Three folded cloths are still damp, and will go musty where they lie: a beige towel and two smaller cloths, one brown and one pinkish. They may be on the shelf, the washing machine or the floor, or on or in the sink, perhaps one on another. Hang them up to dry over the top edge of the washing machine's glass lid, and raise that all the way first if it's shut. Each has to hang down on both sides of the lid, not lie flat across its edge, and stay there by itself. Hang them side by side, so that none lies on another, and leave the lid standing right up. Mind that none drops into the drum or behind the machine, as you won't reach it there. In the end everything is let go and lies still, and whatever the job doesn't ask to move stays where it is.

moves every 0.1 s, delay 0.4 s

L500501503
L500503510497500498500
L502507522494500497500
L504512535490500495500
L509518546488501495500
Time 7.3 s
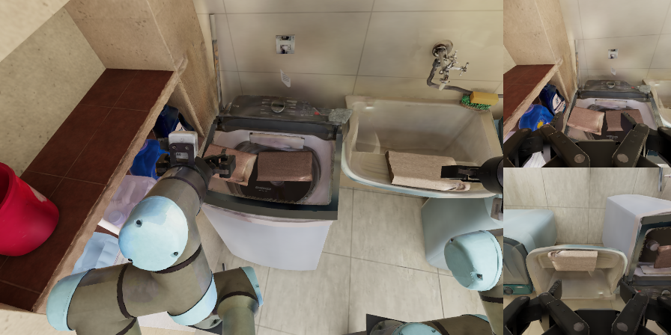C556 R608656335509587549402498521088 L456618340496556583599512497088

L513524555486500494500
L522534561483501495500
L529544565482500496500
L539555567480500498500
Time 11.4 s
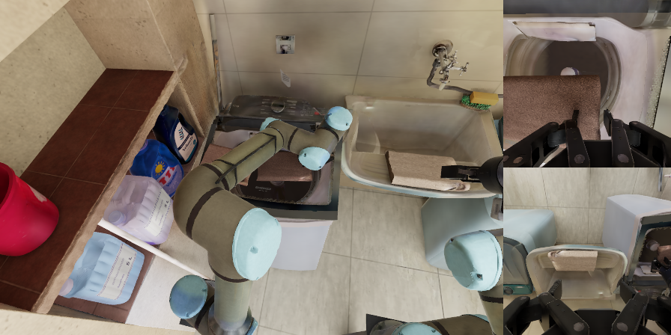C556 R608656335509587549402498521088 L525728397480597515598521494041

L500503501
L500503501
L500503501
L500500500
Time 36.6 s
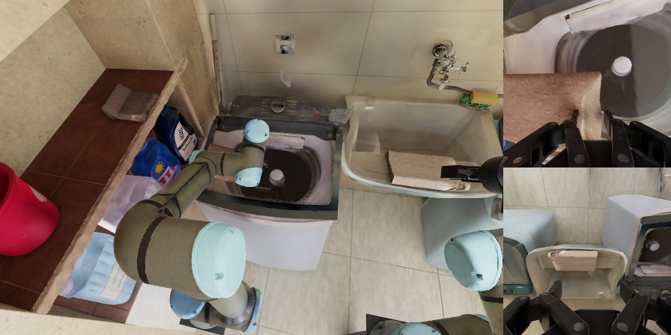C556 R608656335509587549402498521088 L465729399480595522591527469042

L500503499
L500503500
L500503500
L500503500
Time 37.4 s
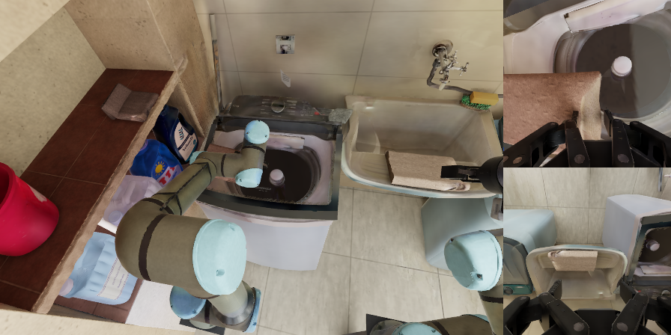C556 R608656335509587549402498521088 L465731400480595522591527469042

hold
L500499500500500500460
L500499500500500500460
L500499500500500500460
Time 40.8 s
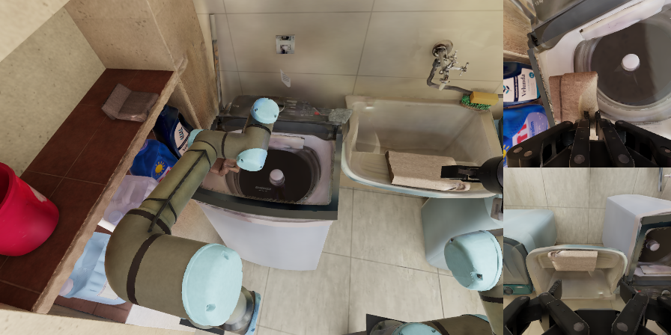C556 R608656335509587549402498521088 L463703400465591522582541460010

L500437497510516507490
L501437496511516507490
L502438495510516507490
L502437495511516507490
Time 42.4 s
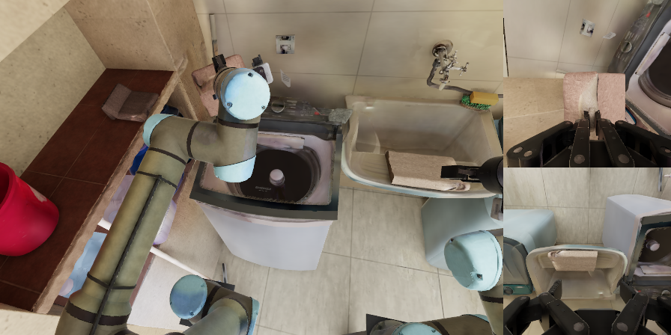C556 R608656335509587549402498521088 L464612395474552582521586453010

hold
hold
hold
hold
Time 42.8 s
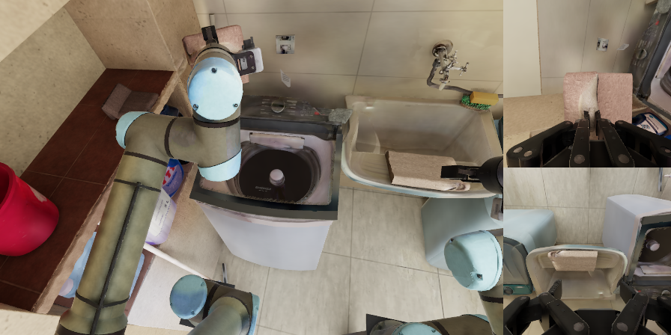C556 R608656335509587549402498521088 L464593393484540590507592460010

hold
hold
hold
hold
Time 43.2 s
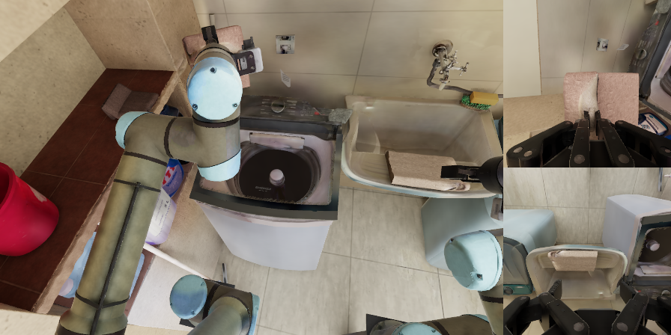C556 R608656335509587549402498521088 L464593393484540590507591460010

hold
hold
hold
hold
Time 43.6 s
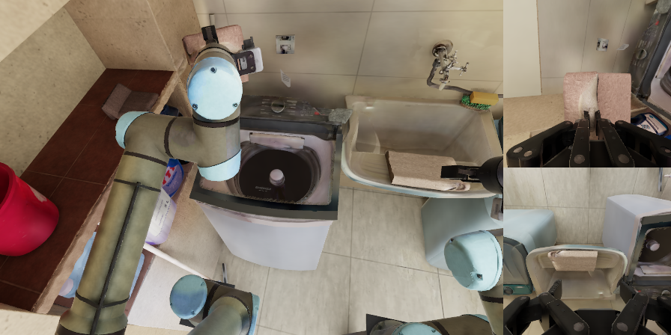C556 R608656335509587549402498521088 L464593393484540590507591460010

hold
hold
hold
hold
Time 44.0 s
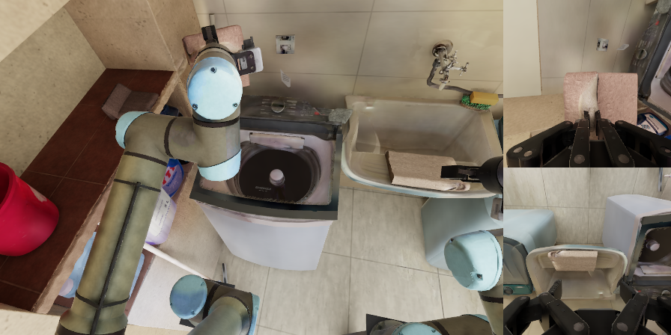C556 R608656335509587549402498521088 L464593393484540590507592460010

hold
hold
hold
hold
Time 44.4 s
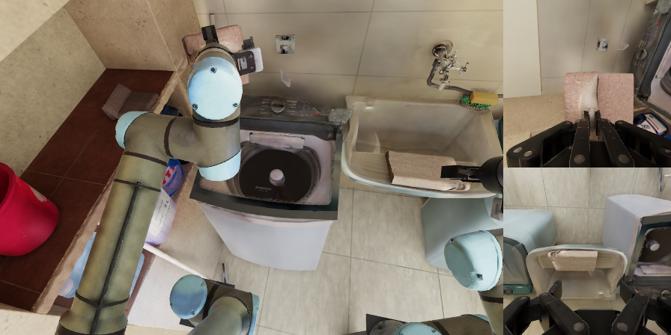C556 R608656335509587549402498521088 L464593393484540590507592460010

hold
hold
hold
hold
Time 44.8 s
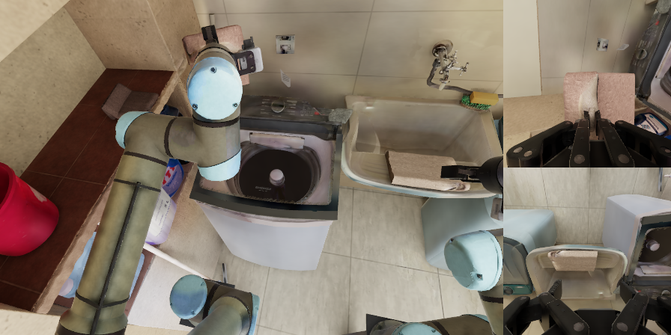C556 R608656335509587549402498521088 L464593393484540590507592460010

hold
hold
hold
hold
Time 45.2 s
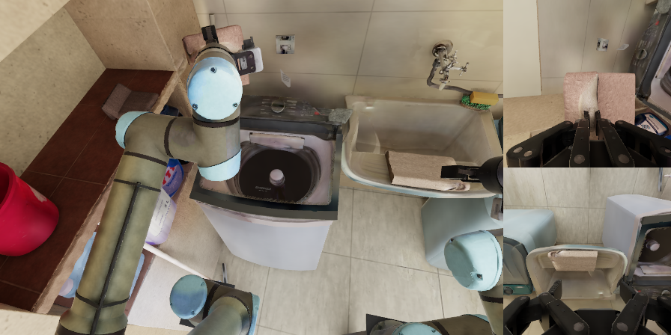C556 R608656335509587549402498521088 L464593393484540590507592460010

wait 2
R498503501
R493513506496500499500
R486528511492499498500
R478544516488498496500
R470557517485498493500
R463567516483497489500
R458573513482496486500
R455577508483495482500
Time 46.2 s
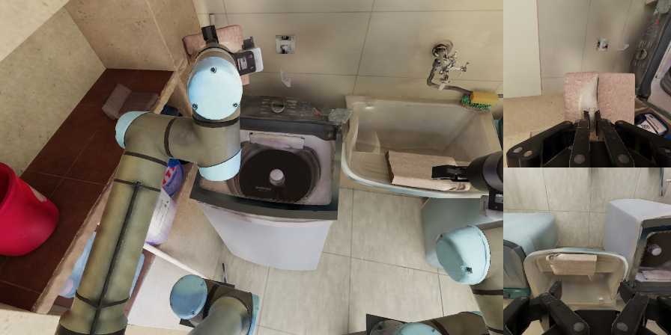C556 R605662337510590543402501520088 L464593393484540590507592460010

R453578503485493477500
R454575497487491473500
R456570493491488470500
R458563489495485468500
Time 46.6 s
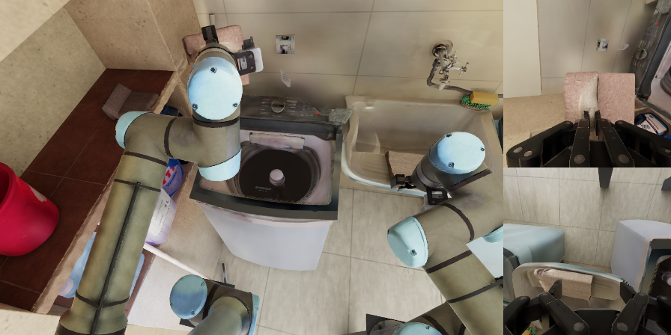C556 R591687343522595524403519514088 L464593393484540590507592460010

R460555488501481467500
R462545489505478467500
R464536491509475469500
R463528492512472471500
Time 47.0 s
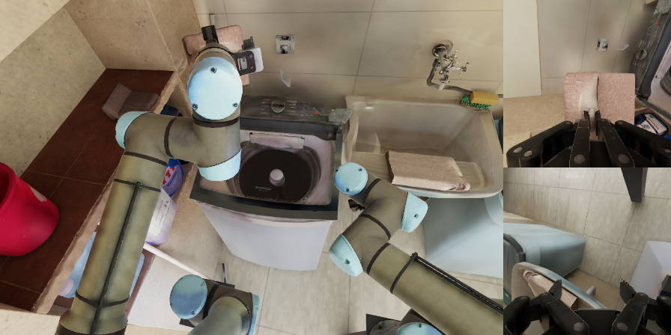C556 R575714342551585515415552498088 L464593393484540590507592460010

R463520493514470474500
R461514495515469477500
R461509495515470481500
R461506494514471484500
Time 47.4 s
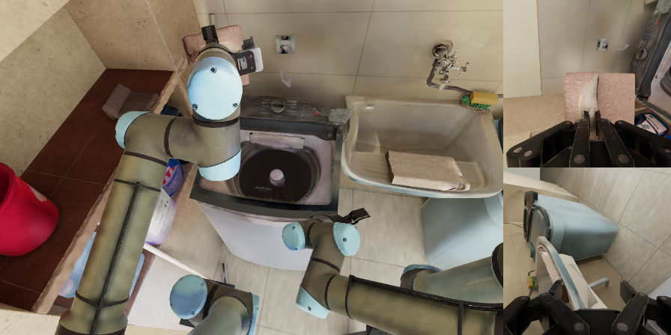C556 R561730338573556539446582483088 L464593393484540590507592460010

R463504494512472487500
R467502494510475490500
R472501494508479493500
R479500494506485495500
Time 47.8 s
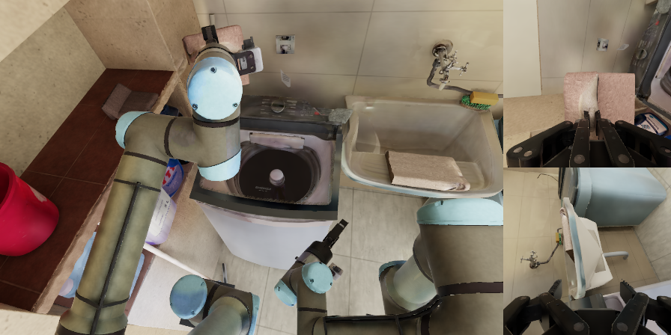C556 R546735336563525574478597485088 L464593393484540590507592460010

R487500497504491497500
R495500499502496498500
hold
hold
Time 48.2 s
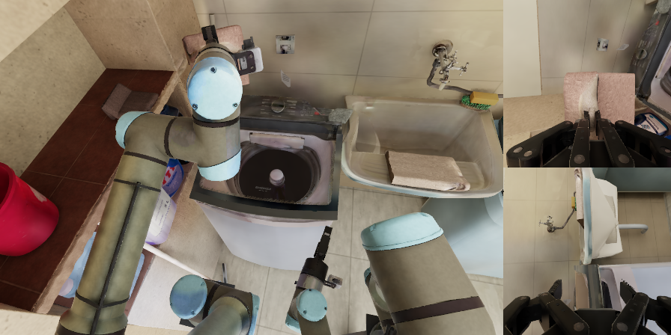C556 R535736333539508592493600494088 L464593393484540590507592460010

hold
hold
R500500501500500500460
R500501502500500500460
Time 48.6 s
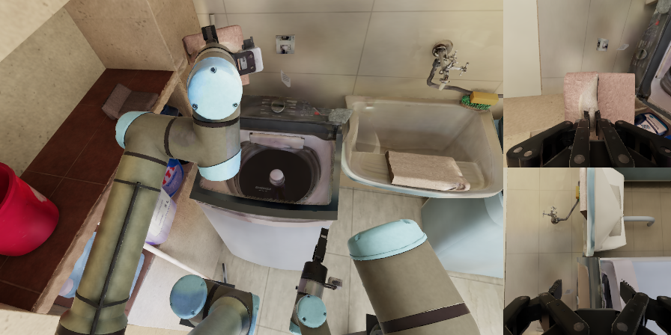C556 R532736333534505594496600496088 L464593393484540590507592460010

R500501502500500500460
R500502502500500500475
R500501502500500500492
R500501503
R500501503
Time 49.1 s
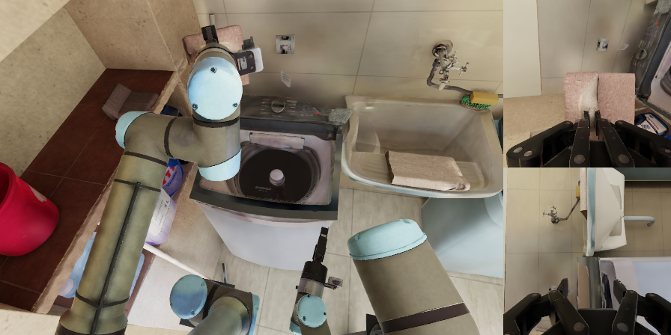C556 R532736333534505594496600496063 L464593393484540590507592460010

R500501502
R500501502
R500501502
R500502503
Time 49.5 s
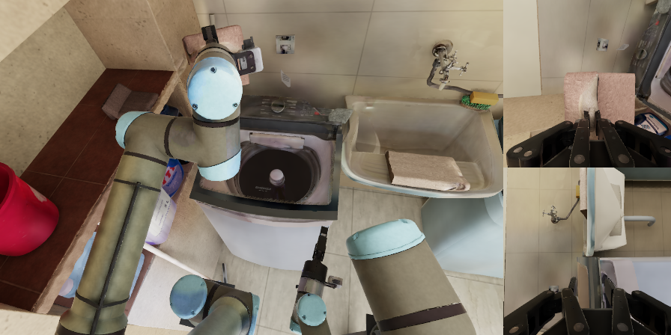C556 R532736334534505594496600496047 L464593393484540590507592460010

R500502503
R500501503
R500501502
R499501502
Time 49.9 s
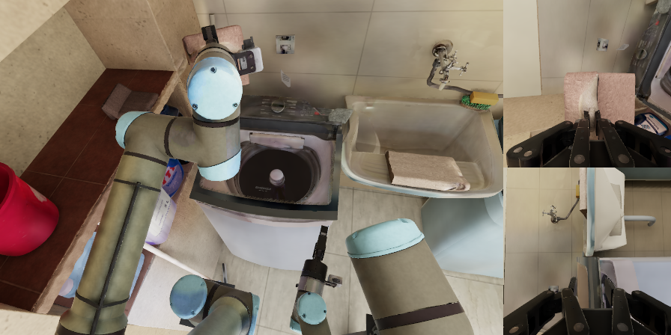C556 R533737335534505594497600496047 L464593393484540590507592460010

R499501502
R499501503
R500501503
R500502503
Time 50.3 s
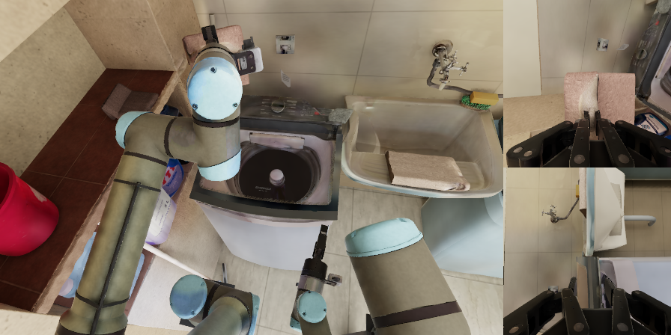C556 R533737336534505594497600496047 L464593393484540590507592460010

R500502502
R500502502
R500501502
R500501503
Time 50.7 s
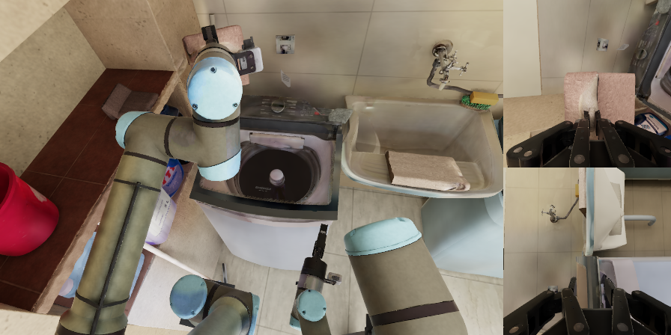C556 R533737337534505594496600496047 L464593393484540590507592460010

R500501503
R499501503
R499501502
R499501502
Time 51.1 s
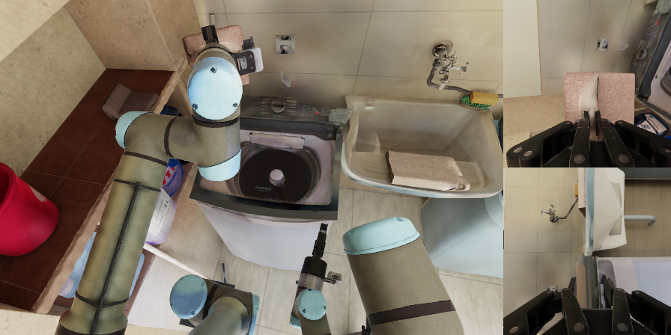C556 R533738337534505594497600496047 L464593393484540590507592460010

R500501502
R500501503
R500501503
R500502503
